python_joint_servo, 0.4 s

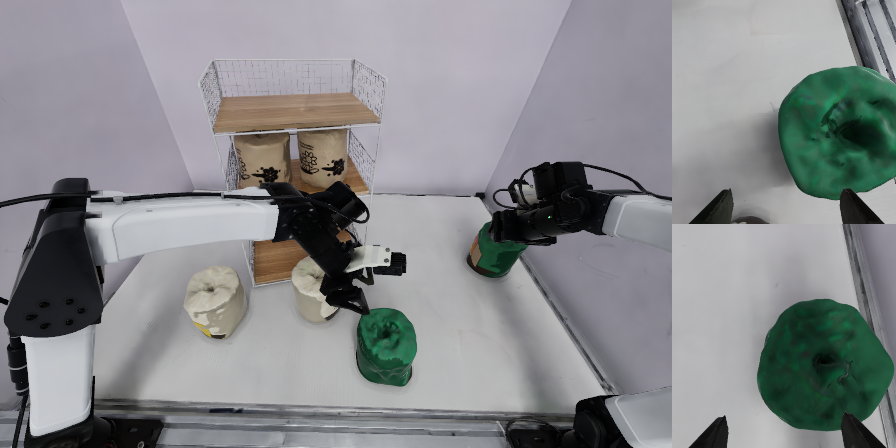R joints 3 82 60 -29 4 6, 387 -396 163, 62 -6 -78, -8 -100 1, 67. L joints -57 117 100 -45 27 38, 215 -54 149, -13 -59 -80, -98 21 1, 66. Camera -87 6 590, 76 0 -66, 2 -100 2
right.servo_j([0.045, 1.433, 1.046, -0.500, 0.074, 0.102])
right.gripper.move(0.067)
left.servo_j([-0.993, 2.040, 1.746, -0.786, 0.468, 0.667])
left.gripper.move(0.066)

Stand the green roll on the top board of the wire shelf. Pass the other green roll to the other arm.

right.servo_j([0.128, 1.612, 1.158, -0.464, 0.275, 0.051])
right.gripper.move(0.072)
left.servo_j([-1.016, 2.202, 1.956, -0.873, 0.584, 0.516])
